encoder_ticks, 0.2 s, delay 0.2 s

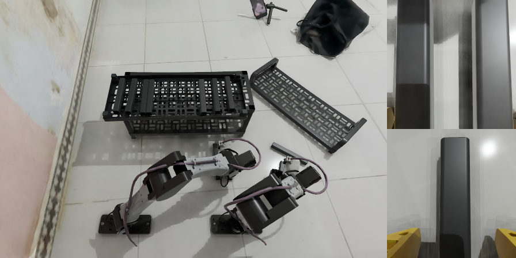R joints -61 79 31 -16 -21 -37, 188 -435 23, 51 -18 -84, -33 -94 1, 56. L joints -66 129 95 -43 -28 -64, 261 -182 15, 52 1 -85, 2 -100 0, 91. Camera -117 -35 940, 51 -1 -86, 0 -100 2
1351,2949,2397,1871,1810,1625,56,1293,3518,3128,1558,1724,1314,91

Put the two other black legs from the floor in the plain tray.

1355,2978,2362,1902,1825,1637,57,1297,3543,3115,1576,1712,1318,92
